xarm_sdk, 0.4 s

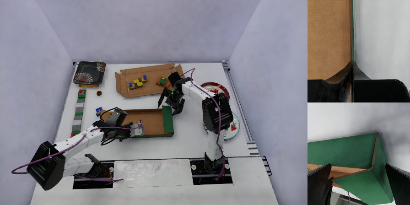R 324 -89 59, 5 32 -95, -38 -87 -31, 92. L 169 109 45, 8 -63 -77, -100 -1 -10, 2. Camera -158 4 953, 51 -2 -86, -3 -100 1
right.set_servo_cartesian([323.9, -89.3, 59.0, -161.6, 4.8, -22.2])
right.set_gripper_position(850)
left.set_servo_cartesian([169.1, 109.1, 45.4, -172.8, -38.7, -93.8])
left.set_gripper_position(23)

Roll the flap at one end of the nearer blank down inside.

right.set_servo_cartesian([320.9, -81.7, 75.5, -142.9, 4.6, -12.5])
right.set_gripper_position(847)
left.set_servo_cartesian([169.1, 109.0, 45.4, -172.7, -38.7, -93.9])
left.set_gripper_position(0)
